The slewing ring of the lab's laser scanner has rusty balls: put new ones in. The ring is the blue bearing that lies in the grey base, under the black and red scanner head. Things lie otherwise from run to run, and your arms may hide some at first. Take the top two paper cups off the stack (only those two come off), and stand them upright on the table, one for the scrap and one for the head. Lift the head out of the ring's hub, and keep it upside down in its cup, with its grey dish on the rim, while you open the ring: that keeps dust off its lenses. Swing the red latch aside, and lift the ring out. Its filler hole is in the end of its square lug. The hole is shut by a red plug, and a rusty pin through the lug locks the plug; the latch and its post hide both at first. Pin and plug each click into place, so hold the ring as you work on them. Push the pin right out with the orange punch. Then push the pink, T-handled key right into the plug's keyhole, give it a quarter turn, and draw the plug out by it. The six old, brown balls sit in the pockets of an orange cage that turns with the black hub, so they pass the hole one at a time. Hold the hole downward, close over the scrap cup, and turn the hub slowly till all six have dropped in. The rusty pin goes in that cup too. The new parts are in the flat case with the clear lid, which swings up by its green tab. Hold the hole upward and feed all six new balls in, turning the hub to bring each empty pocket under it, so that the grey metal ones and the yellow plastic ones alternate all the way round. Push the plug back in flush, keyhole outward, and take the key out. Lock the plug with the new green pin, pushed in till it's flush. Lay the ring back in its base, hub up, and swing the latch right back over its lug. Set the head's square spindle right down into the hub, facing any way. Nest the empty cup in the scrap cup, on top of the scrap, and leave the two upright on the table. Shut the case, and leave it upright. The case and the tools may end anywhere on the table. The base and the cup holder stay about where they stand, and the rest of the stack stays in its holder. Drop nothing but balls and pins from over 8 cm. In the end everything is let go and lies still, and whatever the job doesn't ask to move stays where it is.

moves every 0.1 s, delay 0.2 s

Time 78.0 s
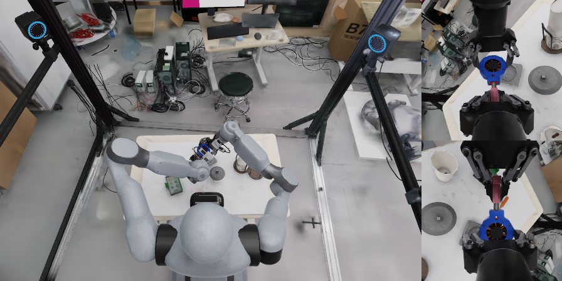C557 R487818435451586512428452551076e583770361 L479812421492578563571549449017e411704367

Le504494500
Le504494500
hold
hold
hold
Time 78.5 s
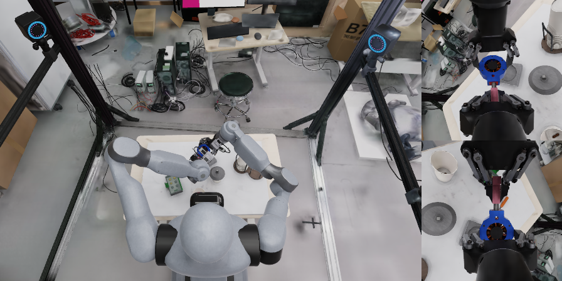C557 R486818435451586512428452551076e583771361 L479812421492578562571549449017e412702367

R500499500502500502490 L500500501500500498490
R500499500503501505490 L500500501499499497490
R499500499505501508490 L500500500497499496490
R499500499506501509490e523501485 L500500499497499496490e494493495
R499499499507502512490e526504480 L500500500497499494490e492493494
R499500498508503513490 L501500499496499493490
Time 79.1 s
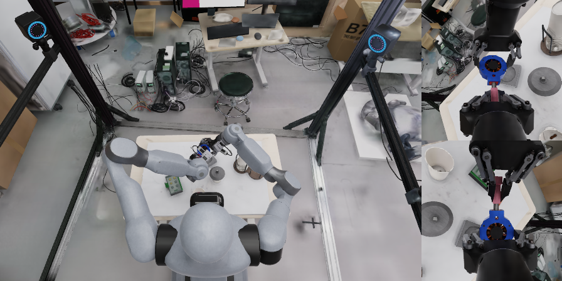C557 R486818436442580519435441548076e588774355 L479812421495580560574544449017e409702365

R498500497510503517490 L499501498494498492490
R498499498511504519490 L500500498494498491490
R499499498511504520490 L501500499493498489490
R499499498512504521490 L500500499493498489490
R500499498512504521490 L500500499494497489490e483500489
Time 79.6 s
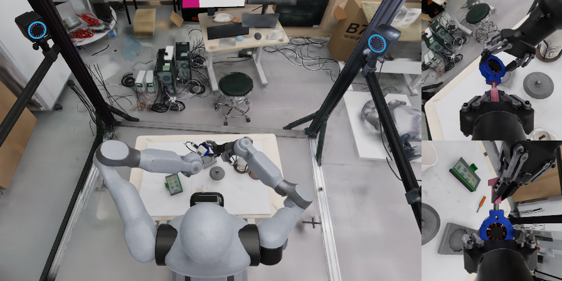C557 R485817436423554535460417539076e599781341 L479812421506585553581527448017e402701361

R500500497511504520490 L500500498494497490490e486499490
R499500497509504517490 L500500499494498492490
R499501498508504515490 L499501500495498492490
R499500499507503513490 L499500500496498493490
R499502498506502511490 L499501500497499495490
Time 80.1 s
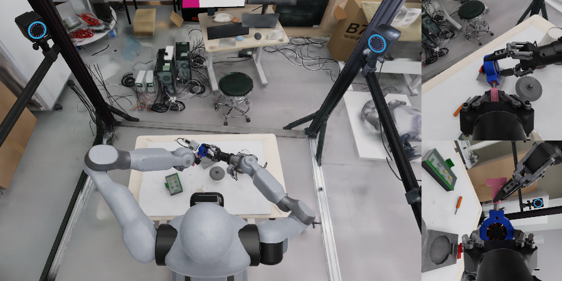C557 R485815437414517549493403523076e601790327 L480812421519587545586508449017e394702356

R500501499505501508490 L500500500498499496490e498496497
R499502498503501506490 L499500500498499497490e499494497
R499502499501500503490
R499502498
hold
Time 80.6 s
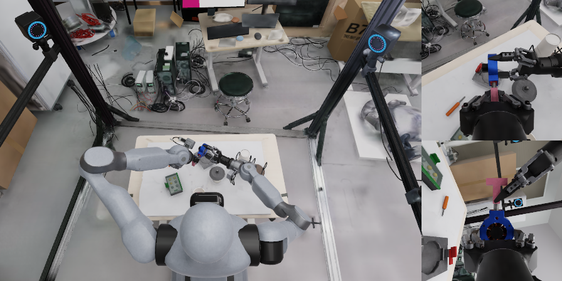C557 R485815437414502551507402516076e598795323 L479812421524587542587500451017e391702354

L499500499
L498499497
L497499494
L496499492e498492495
R501502500 L495499491e498491494
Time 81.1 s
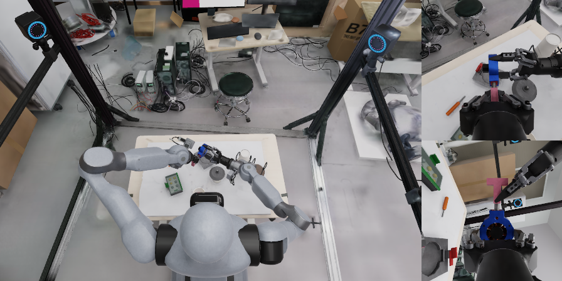C557 R485814436414502551508402516076e598795323 L479812420524587543587500451017e391701353

R502503502 L494500489
R502503502 L494499487
R501502501e504495503 L494499487
Re504495503 L494499488
L496500490
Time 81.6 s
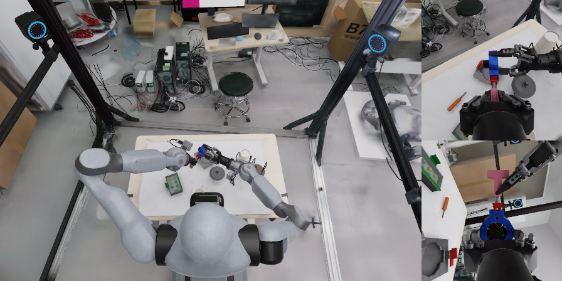C557 R485815436414502551507402517076e598795323 L476811416524587543587500451017e389699350

L497500493
L499500495
L500501497e501495499
L500501497e502496500
L501501497
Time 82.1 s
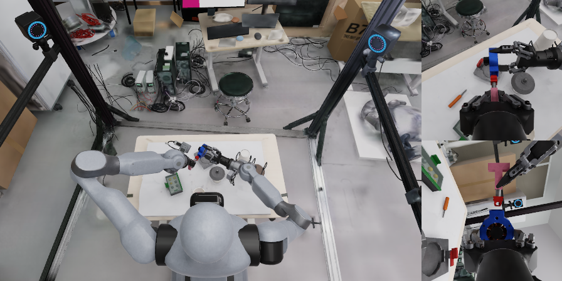C557 R485815436414502551507402516076e599794324 L475810414524587543587500451017e387699349

L501501497
L501502497
L501502497
L501502497
L501502497
L501502497
L500501497
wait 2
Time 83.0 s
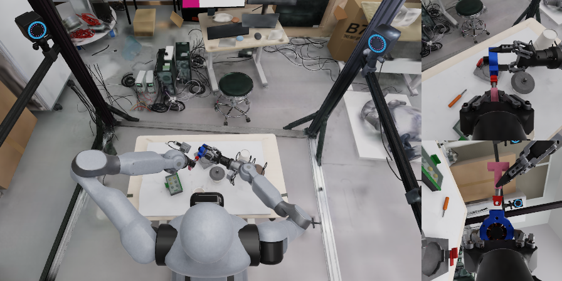C557 R485815436414502551507402516076e599794324 L475811413524587543587500451017e387698348

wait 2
L487507502
L474514504500501499490
L462528515
L459535528500500500490
L456539535
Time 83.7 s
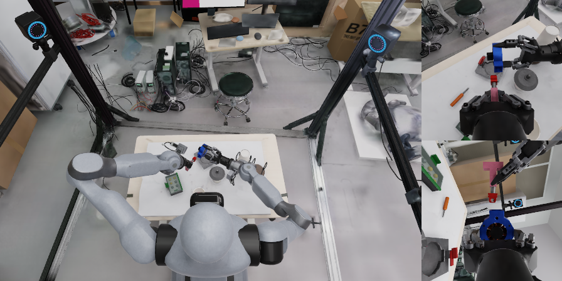C557 R485815436414502551507402516076e599794324 L468816415526587542586499449017e383701346

L456538536500500500490
L456538536
L455538537501500501490
L455538537e501526509
L456538537500500501490e503529510
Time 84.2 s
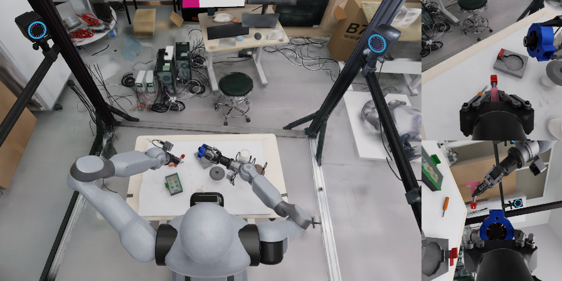C557 R485815436414502551507402516076e599794324 L448834431528586542584499446017e381711348

L456537537501500500490
L456537538
L462535531501500501490
L468533526
L481527515
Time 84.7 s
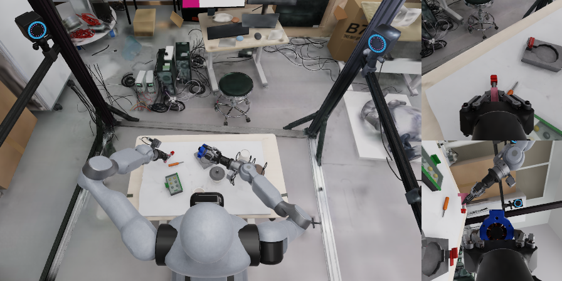C557 R485815436414502551507402516076e599794324 L428852447529586542583499444017e384723353

L491522507e504521503
L499513503e501515500
L500507502
L499502502
L500500502
